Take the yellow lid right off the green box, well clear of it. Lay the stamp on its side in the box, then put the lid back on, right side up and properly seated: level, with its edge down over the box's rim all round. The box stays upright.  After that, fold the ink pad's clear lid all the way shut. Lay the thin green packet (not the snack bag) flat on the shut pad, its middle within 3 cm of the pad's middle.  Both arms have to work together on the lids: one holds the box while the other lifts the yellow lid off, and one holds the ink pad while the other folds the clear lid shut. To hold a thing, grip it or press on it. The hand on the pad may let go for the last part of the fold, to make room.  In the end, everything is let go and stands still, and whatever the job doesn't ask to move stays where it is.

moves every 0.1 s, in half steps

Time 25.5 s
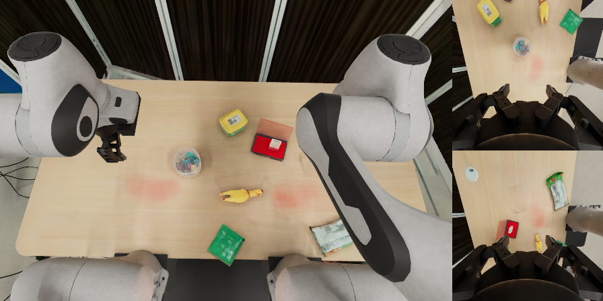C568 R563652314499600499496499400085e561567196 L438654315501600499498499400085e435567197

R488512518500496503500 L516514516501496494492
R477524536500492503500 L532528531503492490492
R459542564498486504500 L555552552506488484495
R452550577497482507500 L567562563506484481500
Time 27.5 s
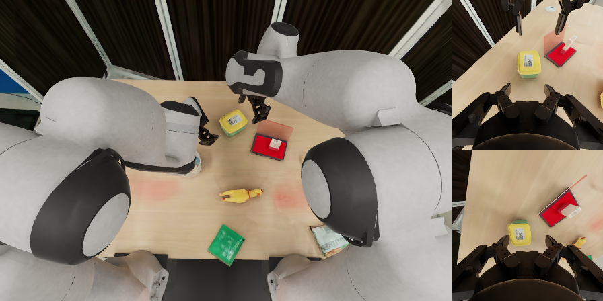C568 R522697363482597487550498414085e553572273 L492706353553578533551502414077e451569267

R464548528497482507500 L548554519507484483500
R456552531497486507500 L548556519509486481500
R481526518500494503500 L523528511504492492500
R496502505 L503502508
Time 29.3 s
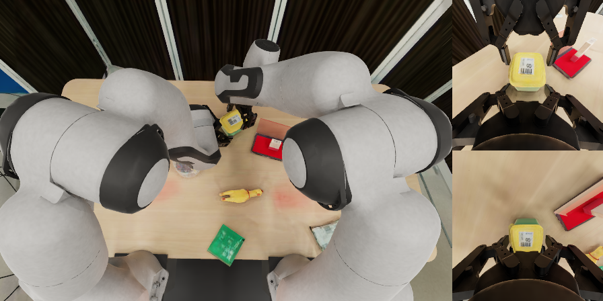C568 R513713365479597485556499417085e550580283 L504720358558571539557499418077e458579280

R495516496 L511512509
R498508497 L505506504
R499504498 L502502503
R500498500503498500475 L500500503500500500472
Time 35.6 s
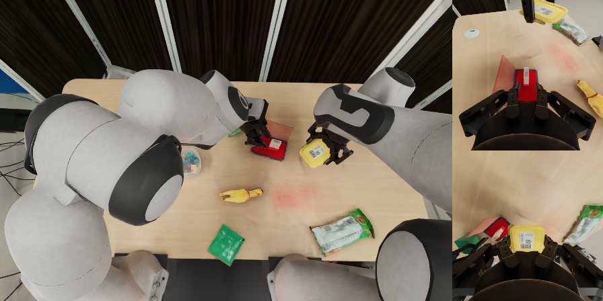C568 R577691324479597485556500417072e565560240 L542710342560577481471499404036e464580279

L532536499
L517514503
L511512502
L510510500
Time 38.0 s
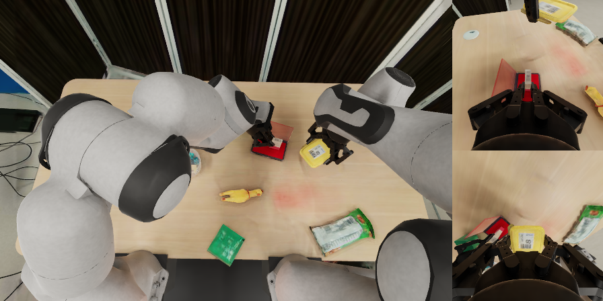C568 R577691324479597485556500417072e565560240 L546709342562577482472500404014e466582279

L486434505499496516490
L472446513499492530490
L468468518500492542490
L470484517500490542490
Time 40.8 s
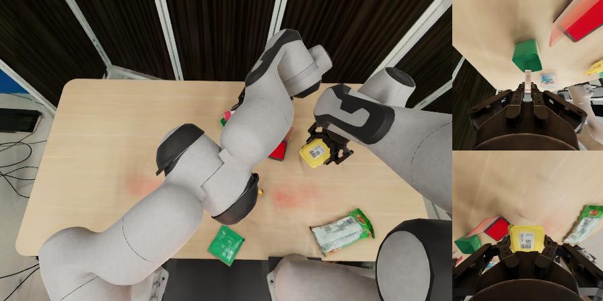C568 R577691324479597485556500417072e565560240 L511696364425564481524499403014e495619284

L498492501
hold
hold
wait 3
L502518499
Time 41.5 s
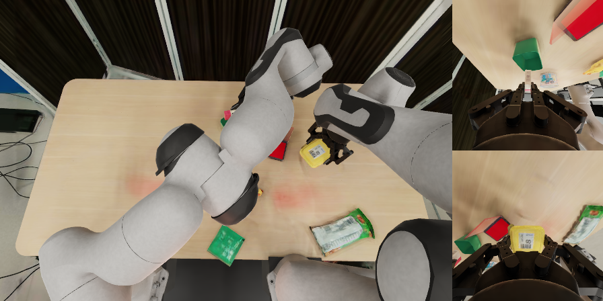C568 R577691324479597485556500417072e565560240 L511696364425563481525500403014e495620284

L502536499499502498490
L503554500
L500554500
L500546500
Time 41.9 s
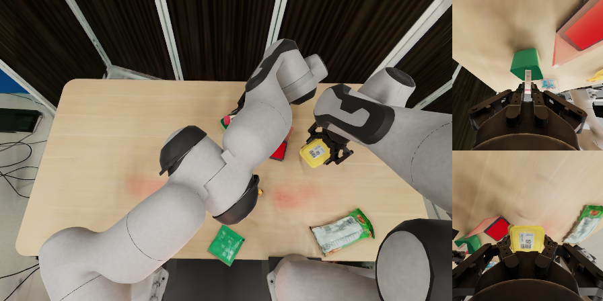C568 R577691324479597485556500417072e565560240 L511705364425563481523499403014e496623285

L503538500
L503526500
L503520500
L503510500502500499514
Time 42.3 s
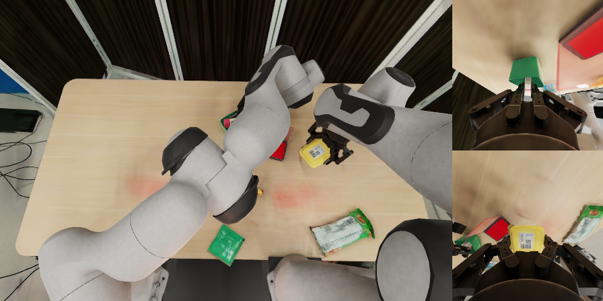C568 R577691324479597485556500417072e565560240 L511711364425563482524500403014e496626286

L503504500502500499510
L502500499500500500510
hold
hold
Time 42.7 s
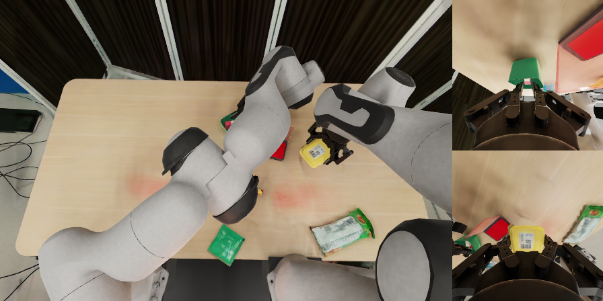C568 R577691324479597485556500417072e565560240 L511711364425563482524500403024e496626286

hold
hold
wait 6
L500488500
L500476500
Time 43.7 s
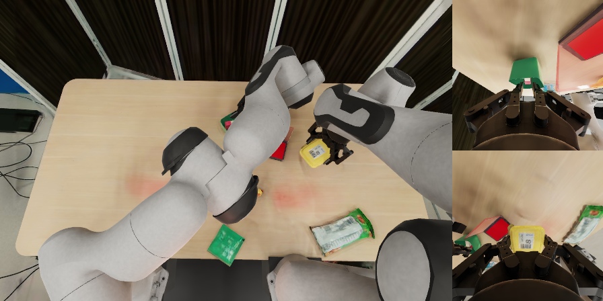C568 R577691324479597485556500417072e565560240 L511711364425564482523500403024e496626286

L500454500
L499444498
L494426509504496492500
L490414520508494484500
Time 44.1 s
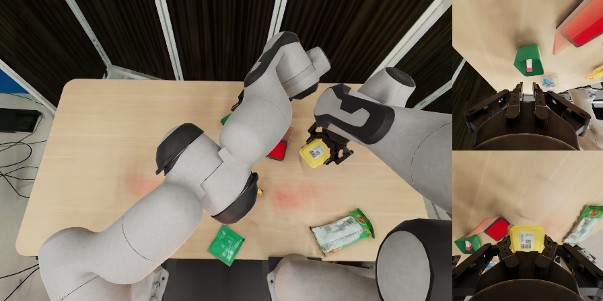C568 R577691324479597485556500417072e565560240 L511697366428567482525501403024e494618285

L480430537513488473500
L475462545516486467500
L476492549516486464476
L478490545517486466476
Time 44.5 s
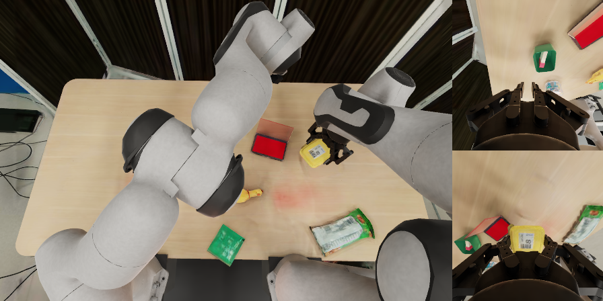C568 R577691324479597485556500417072e565560241 L506688377448584485535505406015e485602285

R480502517 L480482541517484466480
R460504534 L478484541517484466489
R430510557 L471492531518486463500
R420512567 L469494522519486464500
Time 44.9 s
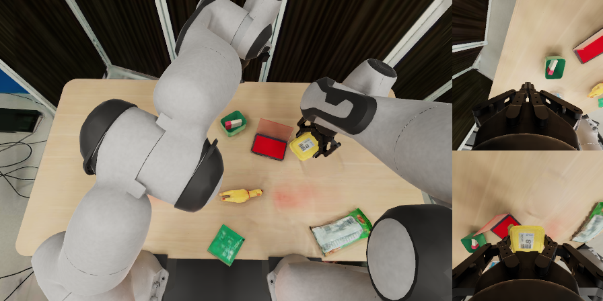C568 R567693332479597485556499417072e564561246 L501684386472596493547507412001e475590283

R414512572 L465498503519486464500
R415508571 L462502498517486466499
R416508568 L454510484516486464499
R413510565 L451512476518486463499
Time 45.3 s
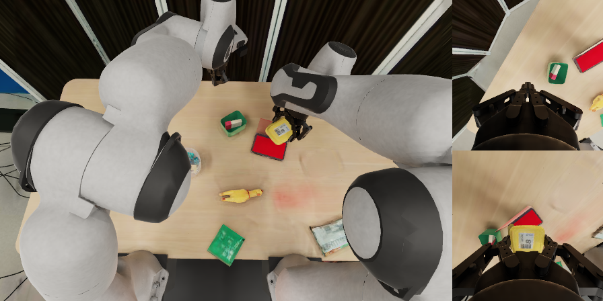C568 R549695346479597485556499417072e561564258 L493684385498600504558505419001e464578275

R409512558 L448514461518486463499
R405512553 L443516452519486464499
R403512543 L439520445519486464499
R398512536 L439522445520486463499
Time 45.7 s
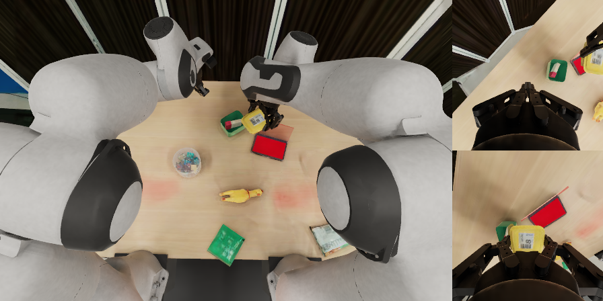C568 R529697356479597485556499417072e556569268 L480687376522596519567499426001e451569266

R395512526500502500490 L438522444519486462499
R394512524 L442518450519486464499
R441508513 L465510468512492479499
R461506511 L475506476508494484499
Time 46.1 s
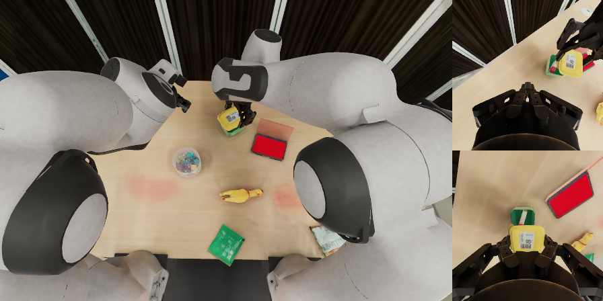C568 R511700359479597485556499417072e551573274 L470690368538587531572493431001e445565260

R465504510 L476506477507492483499
R464502508 L476508480508494487499
R484504502 L490504490
R508500501 L508496501
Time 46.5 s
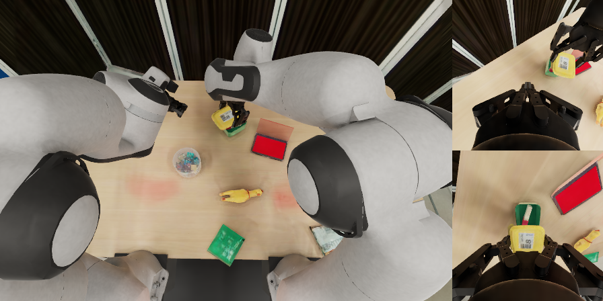C568 R506700361479597485555499417072e550574275 L468691365543583535573491432001e443564259

R507498503
R499498498 L493504497
hold
hold
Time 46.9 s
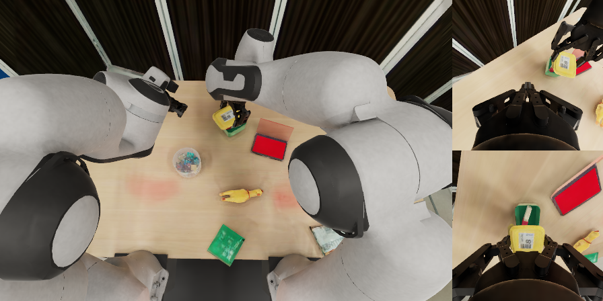C568 R506700361479597485556499417072e550574275 L467691365543583535573490433001e443564259

hold
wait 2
R519514509503500510490
R536528519504500519490
R550540525506498525490
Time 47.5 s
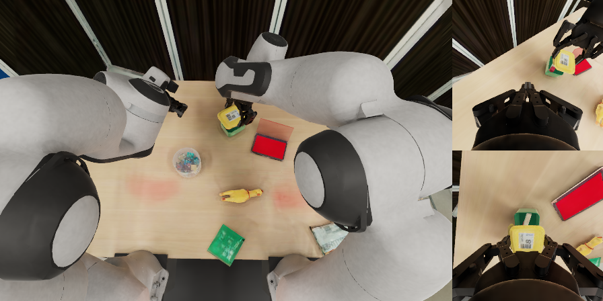C568 R511702362473595487555504417072e552574276 L467691365543583535573490433001e443564259

R541538527505496524490
R513532515503498515490
R496530505
R487524499
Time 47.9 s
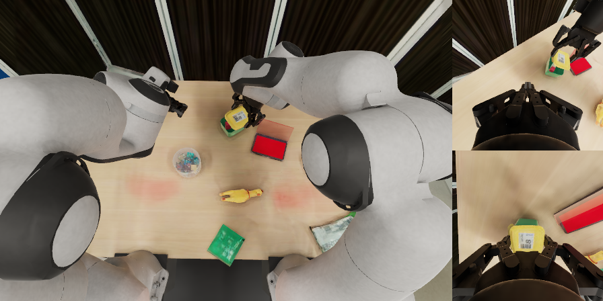C568 R516710365463592488556512418072e556578282 L467691365543583535573490433001e443564259

R494518502
R502510503
R500508503
R492504503
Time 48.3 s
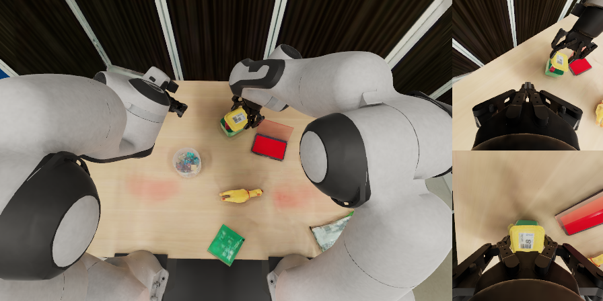C568 R516712365463592488556512418072e556579283 L467691365543583535573490433001e443564259

R490502503
R488502504499500498490
R488504504
R491508504499500491490
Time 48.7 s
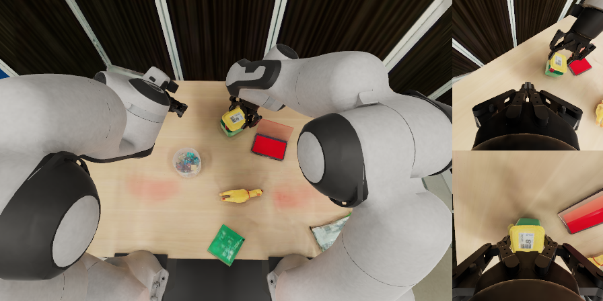C568 R514713365465593488556511418072e555579284 L467691365543583535573490433001e443564259

R495508503498500487490
R495508503497500485490
R495508503497500485490
R500510503497500485490
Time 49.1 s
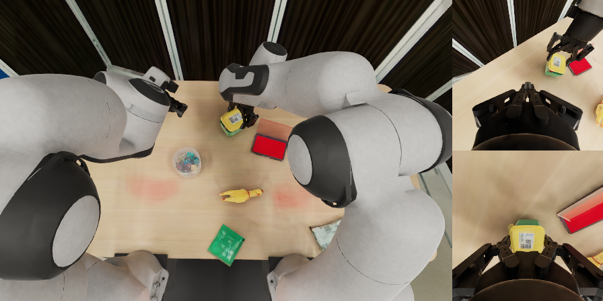C568 R513714366474596486557503418072e552580284 L467691365543583535573490433001e443564259

R497510502497500485490
R497510502497500492490
R498510501
R501510502
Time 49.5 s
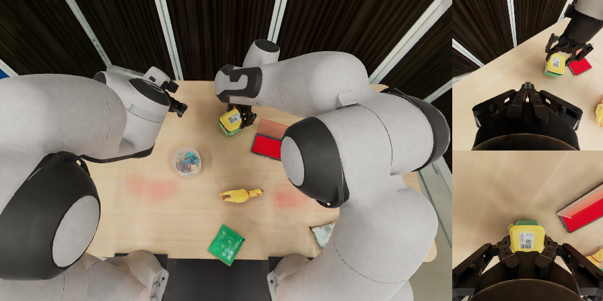C568 R513714366479597485557500418072e550581284 L467691365543583535573490433001e443564259

R500510500
R500510500
R500508500
R500508500
R500508500
R500500503491500501490
R498490504481500504490
R497486507474500504490
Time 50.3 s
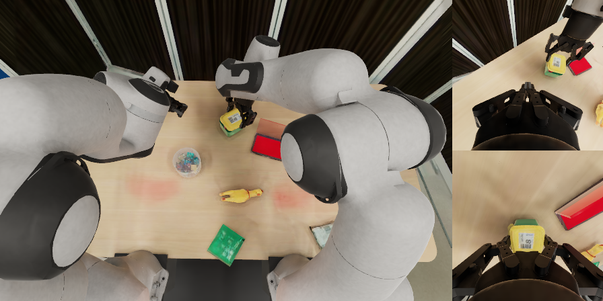C568 R513713366478595477556493418072e550583286 L467691365543583535573490433001e443564259

R495482511476500505490
R495496506487500502490
R497506502
R499510498
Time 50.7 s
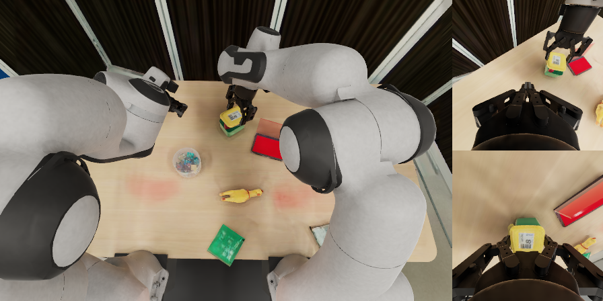C568 R513712367476592469556487418072e551586290 L467691365543583535573490433001e443564259

R497510500
R496506498
R497504495
R497502492
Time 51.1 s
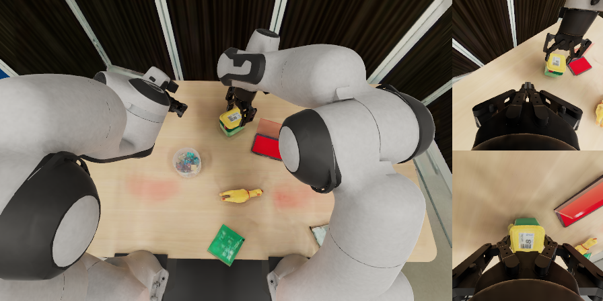C568 R512713366477592469556487418072e551586289 L467691365543583535573490433001e443564259

R497500492503500500490
R495504493510500500490
R495506493513500498490
R497508492515500497490
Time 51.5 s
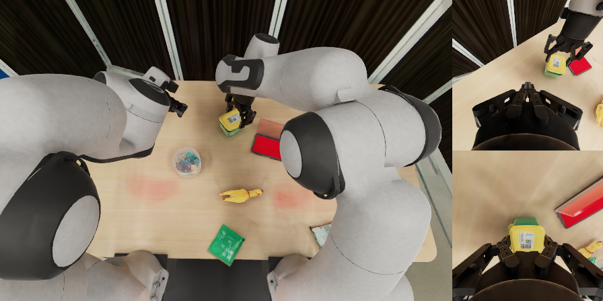C568 R512714365477594476556492418072e550583287 L467691365543583535573490433001e443564259

R498506494513500498490
R499508496513500498490
R501508494513500498490
R498506497509500499490
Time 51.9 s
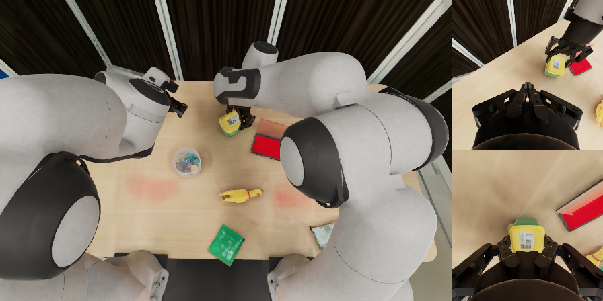C568 R512715364479597485556499417072e550581284 L467691365543583535573490433001e443564259

R499502496
hold
hold
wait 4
R498500501500500500514 L514484495
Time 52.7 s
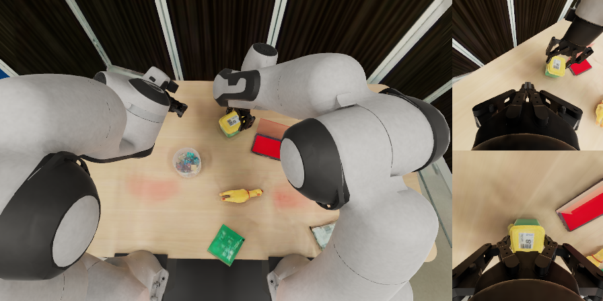C568 R512715364479597485556500417072e549580284 L467691365543583535573490433001e443564259

R498500501500500500513 L526470489
R498496501500500500513 L556484475
R500492500500500500505 L572512463
R500476500 L581536462
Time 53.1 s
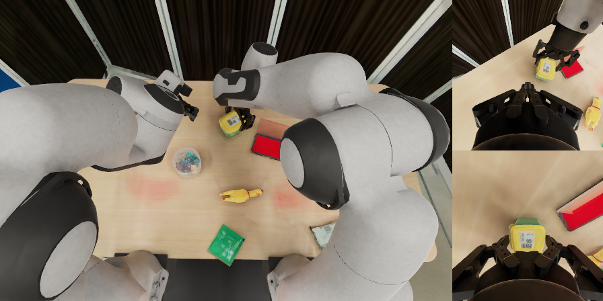C568 R512714364479597485556500417085e550580283 L480690360543583535573490433001e445564256

R500460497 L575536468
R507444503497504500500 L571532471
R513440505497506500500 L572534470
R548446529487526499460 L578532471
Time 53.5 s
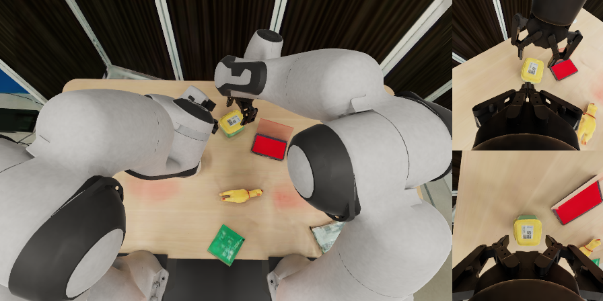C568 R514703366478596484551498414083e552577280 L496698353543583535573490433001e452566260

R575452550478544501460 L577534470
R598464555474552501460 L575532471
R597474546474554501460 L575534471
R591500506474552501460 L576532472
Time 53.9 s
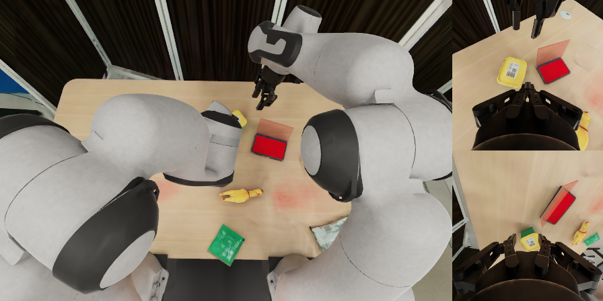C568 R534697375469592477515481403047e558579284 L512705346543583535573490433001e461570264

R593516482477552502460 L576532472
R596536458480548502460 L573532472
R590540450481544501468 L573534472
R567532457486534500478 L559528480
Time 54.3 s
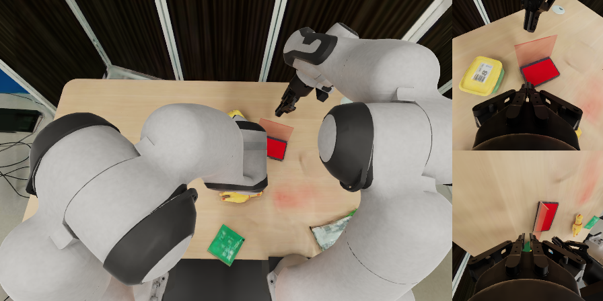C568 R554704367460588475482465408008e564580285 L528712339543583535573490433001e471575266

R551522468490524500488 L547520486
R521506488496512501500 L518506497
R504500495
R494496502 L495498503
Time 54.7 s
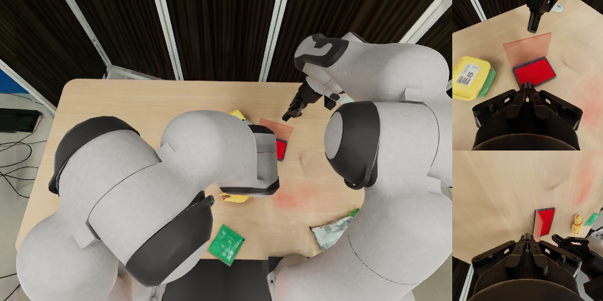C568 R558706364457587475475462411001e566580284 L532714338543583535574491433001e475578266

R497498500
hold
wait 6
L498504504500502500499
L497508507500504500499
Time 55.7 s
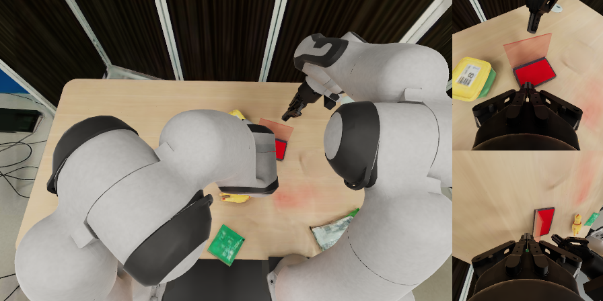C568 R558706364457587475475462411001e566580284 L532714338543583535573491432001e475578266

L495512511
L496512508498502501499
L501514504
L504514502
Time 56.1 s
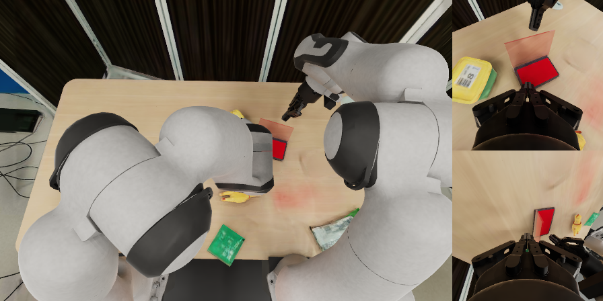C568 R558706364457587475475462411001e566580284 L531716339544583534572490431001e475578267

L503512500
L501508502
L501506504
L500510503
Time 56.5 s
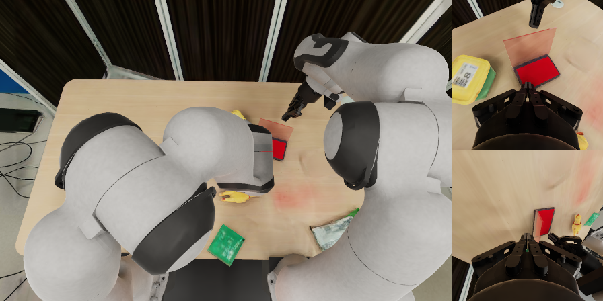C568 R558706364457587475475462411001e566580284 L531718339544583534572490431001e476579268

L501514502
L501512502
L502510503
L502508503
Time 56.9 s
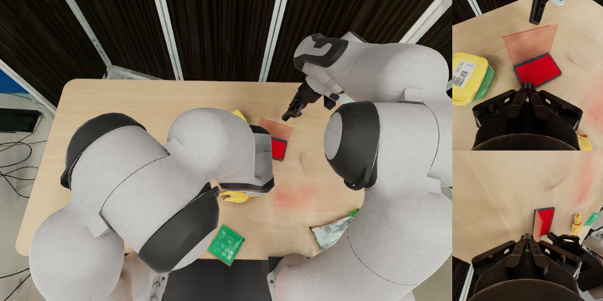C568 R558706364457587475475462411001e566580284 L531720339544583534572490431001e477580268

L501510502
L501512502
L500500500
hold
